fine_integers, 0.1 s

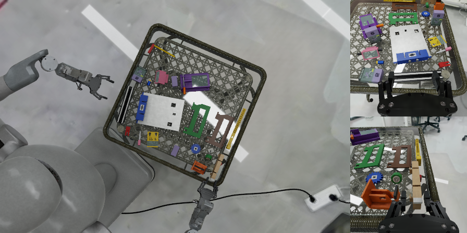R 418 -421 66, 89 36 -28, 37 -93 -2, 32. L 381 197 182, 36 -79 -50, -91 -41 -1, 69. Camera 414 -191 1491, 7 7 -99, 71 -70 0
41795,-42071,6602,-22989,-4228,-17214,3224,38077,19704,18213,19577,-12654,11419,6940

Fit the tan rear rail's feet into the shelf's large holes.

41966,-42307,5978,-22939,-4318,-17432,3112,38076,19699,18219,19569,-12658,11413,6940
